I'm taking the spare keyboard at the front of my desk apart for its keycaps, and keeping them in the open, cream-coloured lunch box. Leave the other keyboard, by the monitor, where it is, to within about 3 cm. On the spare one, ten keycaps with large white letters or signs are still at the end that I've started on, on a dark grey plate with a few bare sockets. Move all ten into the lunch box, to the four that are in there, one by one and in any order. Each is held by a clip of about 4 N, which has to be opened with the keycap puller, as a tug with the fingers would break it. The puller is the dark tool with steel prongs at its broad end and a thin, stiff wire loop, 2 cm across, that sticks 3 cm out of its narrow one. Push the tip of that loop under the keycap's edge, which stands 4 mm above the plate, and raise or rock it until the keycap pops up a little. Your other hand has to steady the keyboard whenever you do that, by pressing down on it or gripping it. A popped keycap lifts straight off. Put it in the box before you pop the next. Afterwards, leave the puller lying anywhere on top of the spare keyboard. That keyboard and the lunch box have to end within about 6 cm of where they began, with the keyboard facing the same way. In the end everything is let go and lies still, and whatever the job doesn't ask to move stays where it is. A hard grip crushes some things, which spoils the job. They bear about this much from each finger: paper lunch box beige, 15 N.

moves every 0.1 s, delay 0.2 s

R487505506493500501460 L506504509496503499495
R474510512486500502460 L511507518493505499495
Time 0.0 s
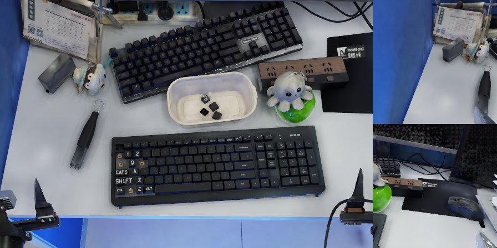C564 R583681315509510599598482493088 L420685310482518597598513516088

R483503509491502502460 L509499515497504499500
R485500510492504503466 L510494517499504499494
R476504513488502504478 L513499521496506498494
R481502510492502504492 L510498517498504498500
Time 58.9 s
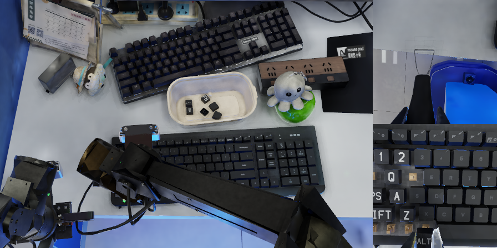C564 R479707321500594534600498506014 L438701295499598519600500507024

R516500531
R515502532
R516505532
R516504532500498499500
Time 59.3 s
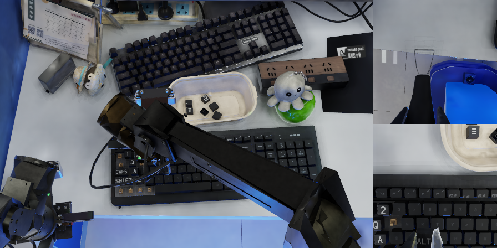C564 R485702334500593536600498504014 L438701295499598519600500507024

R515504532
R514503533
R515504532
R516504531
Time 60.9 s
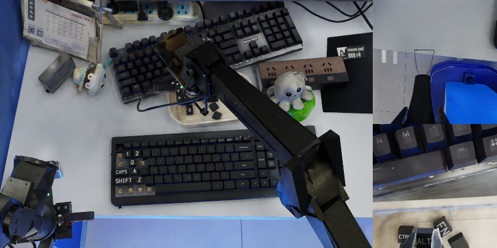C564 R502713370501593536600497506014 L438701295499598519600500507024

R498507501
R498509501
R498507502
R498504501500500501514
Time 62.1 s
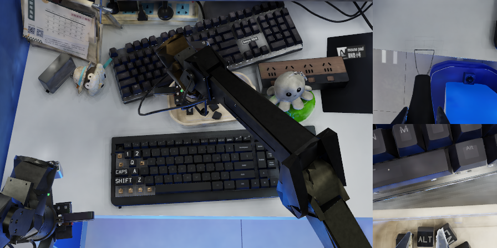C564 R502716370500593536600497506021 L438701295499598519600500507024

hold
hold
R500486499
R500470499
R502466498
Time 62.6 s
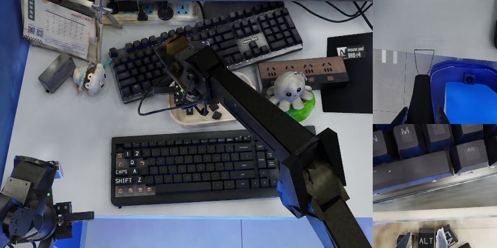C564 R502716371500593536600498506021 L438701295499598519600500507024

R509479487498499499495 L515500504
R516491477496499498495 L529500508
R516488477 L536500511
R509484487 L524500510501497501490
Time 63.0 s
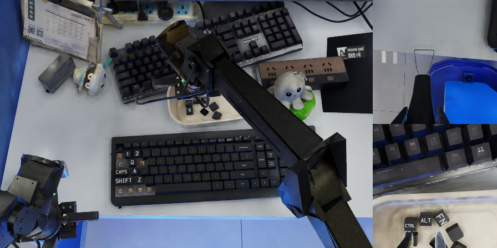C564 R504707368501594535600497506018 L442701296500598518600499505024

R510490486501500501494 L524500510501497501490
R515497479499500501494 L529500511501497501490
R517497475 L535500512
R511495484 L524500509502497500490
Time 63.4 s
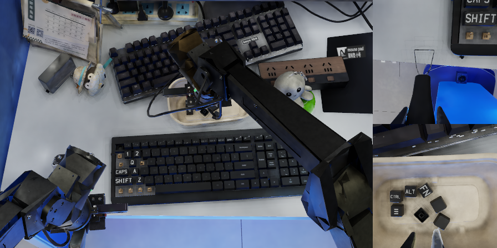C564 R509704361501594533600497506013 L453701300499598517600500505024

R512495482500500501500 L521503508
R518498475 L524506509
R519497473499500500500 L525507510
R518502476500500501489 L514507507
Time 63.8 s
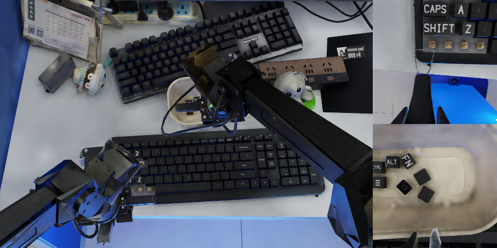C564 R515704352500595532600498506011 L464702303499598518600500506024

R516507477499500501489 L504507504
R514508480 L499507502
R508504488 L498505501
R503507496 L498504501
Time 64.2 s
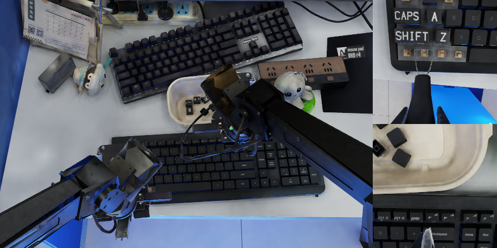C564 R523706342500596530600498506000 L469704305500598518600499507024

R500511500 L499504501
R500512500 L498504501
R500511500 L498503501
R501510499 L498503501
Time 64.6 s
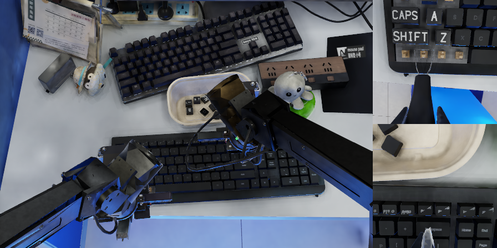C564 R524709340500595530600498506000 L469706305500598518600499507024

R500508499 L498503501
R500508499 L498503501
R500509499 L498502501
R501510499 L497502501
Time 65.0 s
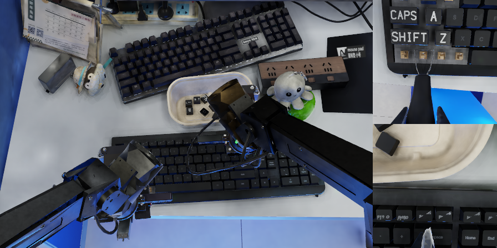C564 R524712340499595531600499506000 L470706305500598518600499507024

R500507499 L497502500
R501505499 L498502500
R501505498
R501506498
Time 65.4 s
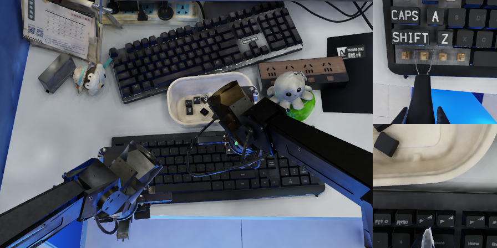C564 R524713341499595531600499506000 L469707305499598518600499507024

R501505498
R501505498
R501505498
R501505498
R501505498
R501505498 L499500502
R502506498 L499500503
R501506498 L499500505
R501506498 L500500506
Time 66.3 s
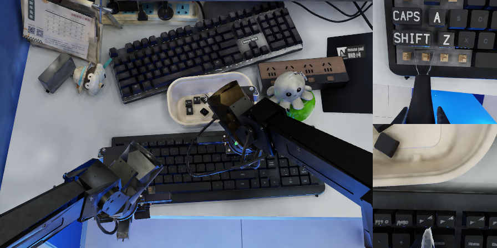C564 R524713341499595531600499506000 L469707305499598519600500508024

R501506498 L500500505
R501506498 L500500504
R501506498 L500500502499501502490
R502506497 L501500502499501503490
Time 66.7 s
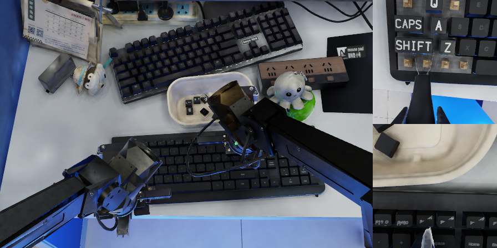C564 R524713341499595532600499506000 L469707307498598519600500509024

R502506497 L502500502500501506490
R501506497 L503500502500501508490
R501506497 L503500502500501509490
R502506497 L503500502500500509490
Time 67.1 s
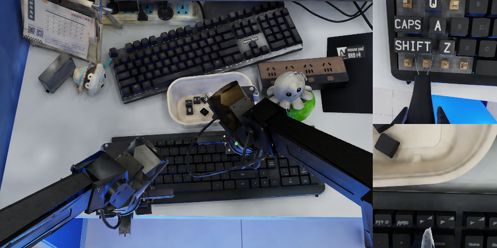C564 R524713341499595532600499506000 L469707307493598518600506508024

R502506497 L503500502500500509490
R501506498 L503500502500500509490
R501506497 L502500502500500505490
R502506497
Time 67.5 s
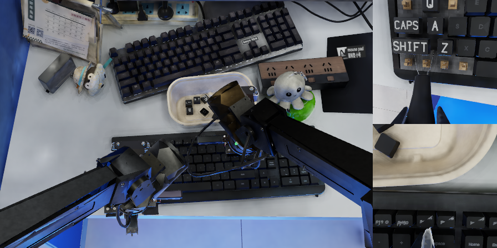C564 R524713341499595532600499506000 L470707307481597517598518506024

R502506497 L499501499500499497490
R501506497 L497501497501499493490
R501506497 L497501494500500490490
R502506497 L497500492499500490490
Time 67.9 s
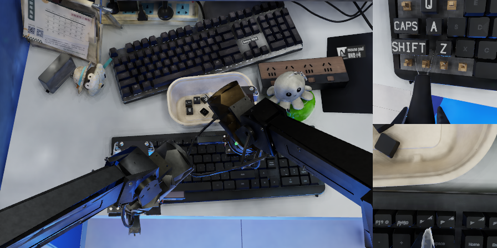C564 R524713341499595532600499506000 L470707307480596518598519507024

R502506497 L499499492499501490490
R501506498 L500497494499501490490
R501499497 L500494497500501492490
R502493497 L501491498500501494490
